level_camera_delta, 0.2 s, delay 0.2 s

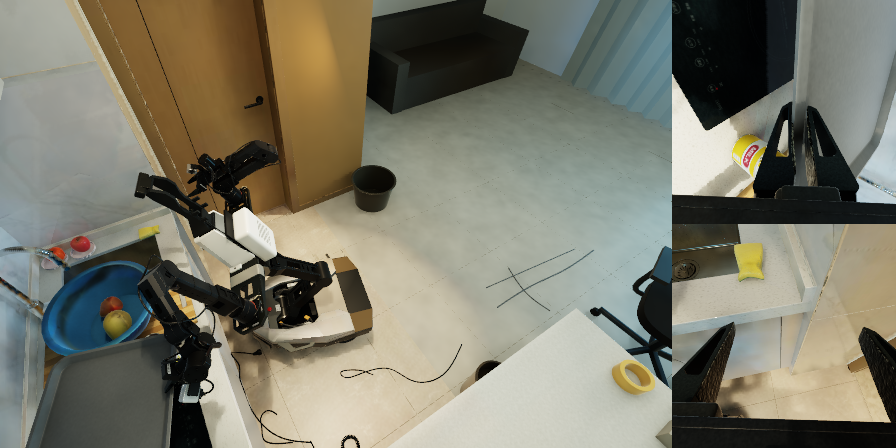R -706 1078 1187, -86 44 -24, -28 -1 96, 93. L -473 1007 271, -60 64 -48, -65 -74 -16, 6. Camera 1223, 0 75 67, 100 0 0

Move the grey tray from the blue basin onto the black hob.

L523537472502489501494
